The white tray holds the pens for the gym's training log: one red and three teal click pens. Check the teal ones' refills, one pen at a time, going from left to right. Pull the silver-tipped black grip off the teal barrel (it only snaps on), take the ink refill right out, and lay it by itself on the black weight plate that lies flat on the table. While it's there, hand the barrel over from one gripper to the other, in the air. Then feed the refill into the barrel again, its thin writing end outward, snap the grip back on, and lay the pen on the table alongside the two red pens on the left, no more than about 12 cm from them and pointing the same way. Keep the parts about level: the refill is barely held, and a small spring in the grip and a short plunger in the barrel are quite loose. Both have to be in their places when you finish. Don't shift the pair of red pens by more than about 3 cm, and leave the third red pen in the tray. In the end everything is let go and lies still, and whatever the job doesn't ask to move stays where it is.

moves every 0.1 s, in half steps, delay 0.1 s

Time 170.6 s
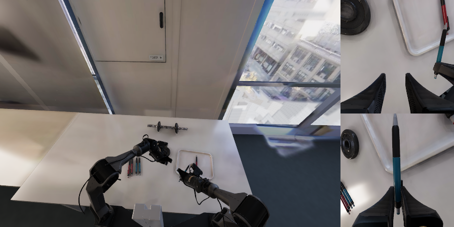C545 R519722327463580547564559451009 L497709344535593495581466452030

R446468495524516529492 L567470476493530482500
R452472497524516527492 L558476474493528484500
R458476497522514525492 L551480477491524487500
R462478496520512525492 L545482479493522486500
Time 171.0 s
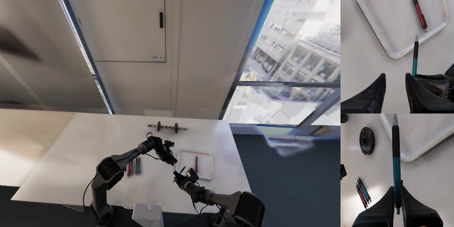C545 R511720325457568559553572455009 L506707342541590487571459442030

R468478496517510523492 L539482480493520488500
R478480499513508517492 L527484484495514490500
R482482501513508515492 L519490485496508492500
R482484501513508515492 L515496487496504494500
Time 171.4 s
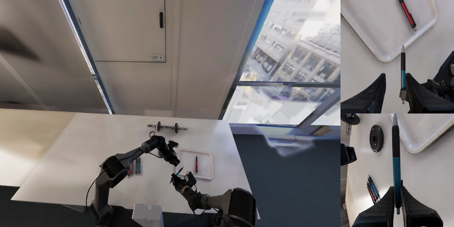C545 R507719324455561565545579458009 L510706341543588482565456438030

R480482499515508517492 L515500487496502496500
R480482499515508517492 L513502487
R480480499515508517492 L513502487
R484482499513508515492 L513500489
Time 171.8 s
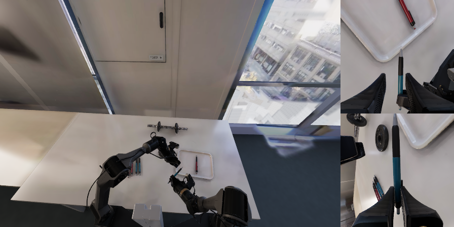C545 R504719324454554570540583462009 L511708340543588480564455438030

R488482501509506513492 L511496491
R494484502507504510492 L510494493
R496486502504502508492 L508492494
R496486500502502506492 L508492494
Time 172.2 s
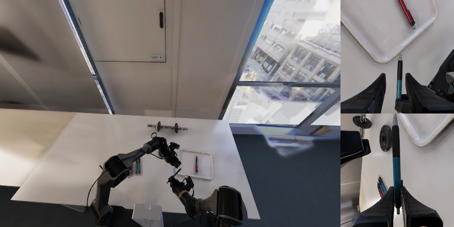C545 R503718324453550573536586464009 L512709339543588480564455438030

R496486500502502506492 L508490494
R496488500 L508490494
R496488502 L506492494
R496490502 L504494496
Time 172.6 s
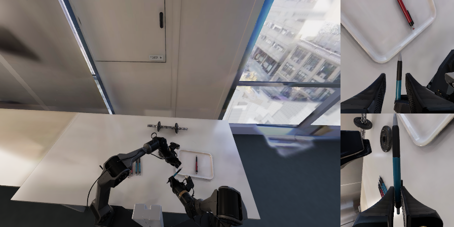C545 R503718323454549574535586464009 L513708339543588479564454438030

R496494500 L502494498
R496496500 L500496498
R498496500
hold
hold
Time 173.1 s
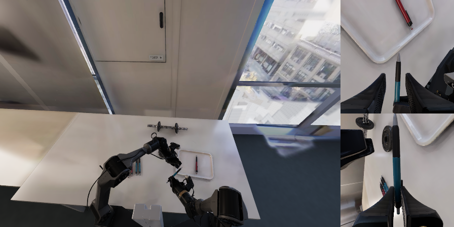C545 R503716324453548574534587465009 L513708339544587479563453438030

hold
hold
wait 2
L510516493502504500500
L519532485
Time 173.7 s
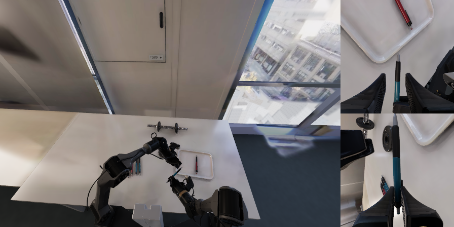C545 R503716324453548574534587465009 L513708338544587479563453438030

L525544484502506500500
L527554486500506500500
L520548493
L514538497
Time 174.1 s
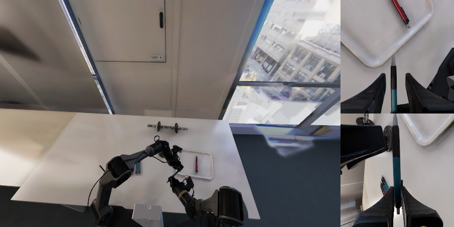C545 R503716324453548574534587465009 L517714335544587478560454435030

L508524499
L506518500
L502516500498500502482
L500514502498500502482
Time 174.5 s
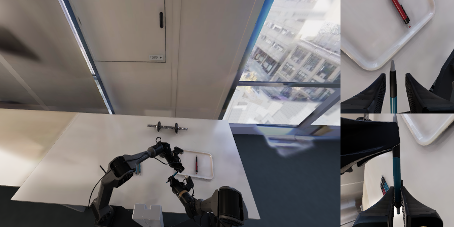C545 R503716324453548574534587465009 L518716335544587478560454435022

L500514502498500502491
L502510500
L502508500
L502506500
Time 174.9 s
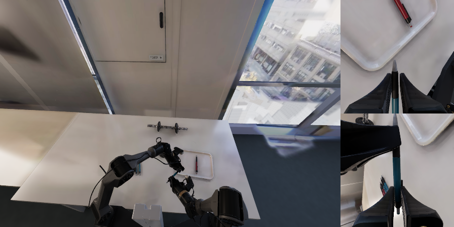C545 R503717324453549574534587464009 L518717335544587478560454435013

L500502502500500500487
L500500504500500500487
L502498502500500500491
L500498502500500500492
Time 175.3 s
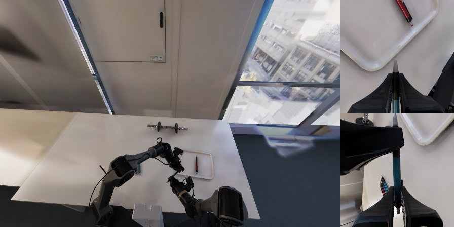C545 R503717324453549574534587464009 L518718335543587478560454435009

L500500502502500500492
R492500495500496500492 L504498506502498498492
R485500489 L506498508504496496492
R481502483498494502492 L509496511506496494492
R477502481498492502492 L511496513506496494492
R477500483498492502492 L511496515506496494492
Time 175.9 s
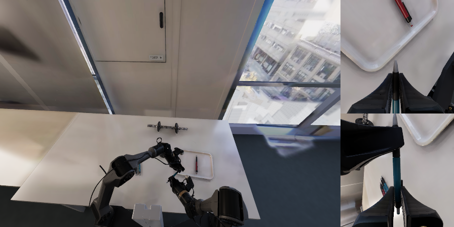C545 R503717323453549574533587464009 L518718335543587477560453435009

R479500485500492502492 L511494515506494494492
R479500485500492502492 L511494515506494494492
R479500487500492502492 L511494515508494494492
R479500487500492502492 L513494515508494494492
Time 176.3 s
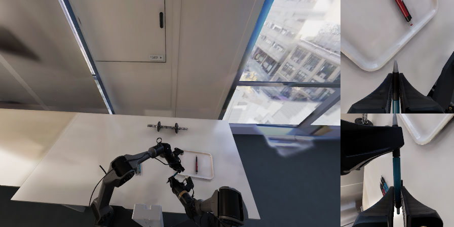C545 R503717323453549574533587463009 L518718334543587477560453435009

R479500487500492502492 L513494515508494494492
R481498489500492502492 L511492517508496496492
R483496491500494502492 L511490517508496496492
R481496487502496500492 L509490513506498496492
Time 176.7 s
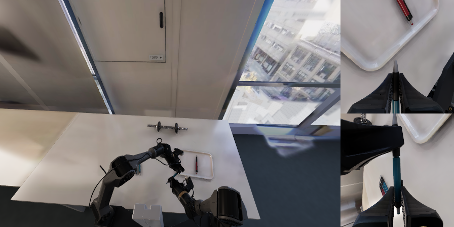C545 R503717323453549573533587463009 L518719334543587477560453435009

R479498483 L507492510504498498491
R479498483 L504492508
R498504496502508498492 L493498488494504504492
R512510501502512494492 L484504471489508509492
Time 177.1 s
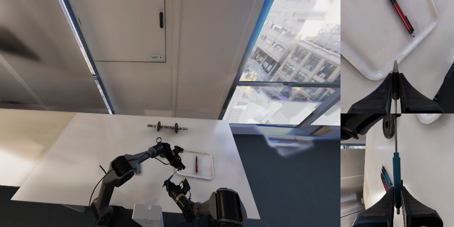C545 R495716317446547570534588467009 L521717339548586484561455435009

R520512507502516494492 L480506467487508509491
R529514512500516494492 L478508467487508511491
R531512516500514494492 L480510467489508511491
R531512518500514494492 L480510467489508511492
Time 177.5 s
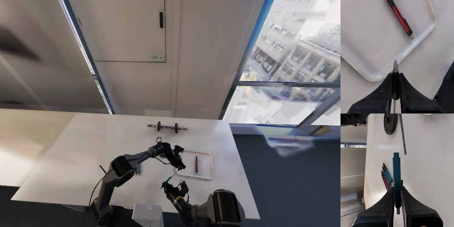C545 R494716316447547571534588467009 L521717339548586485561454435009

R531512518500512494492 L480510469489508511492
R531512518500512494492 L478510469489508511492
R527510516500510496492 L480508473491508509491
R523510511498508496492 L485508481492506506492
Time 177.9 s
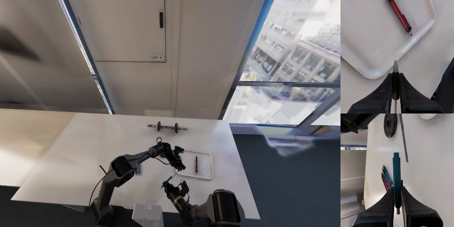C545 R495716317450546573533588467009 L520717337546587481560454435009

R518512505498506496492 L487506489496504504492
R514512501496504496492 L494502494
R510510499 L496502500
R506510498
